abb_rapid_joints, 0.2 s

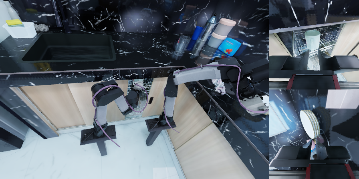R joints -123 75 111 -70 -10 83, -115 -524 64, -29 -77 -56, 21 53 -83, 15. L joints -70 97 25 85 -46 11, 249 -79 -187, 91 -38 16, -39 -92 -1, 33. Camera -331 150 416, 65 -24 -72, -22 -97 11
T_ROB_R: MoveAbsJ [-122.7,75.3,110.5,-70.2,-9.8,83.5], vmax, fine, tool0;
T_ROB_R: g_MoveTo 14.8;
T_ROB_L: MoveAbsJ [-70.0,96.8,25.1,85.3,-46.2,10.5], vmax, fine, tool0;
T_ROB_L: g_MoveTo 33.3;

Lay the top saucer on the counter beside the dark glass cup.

T_ROB_R: MoveAbsJ [-122.8,75.4,109.4,-69.0,-10.0,83.2], vmax, fine, tool0;
T_ROB_L: g_MoveTo 34.2;
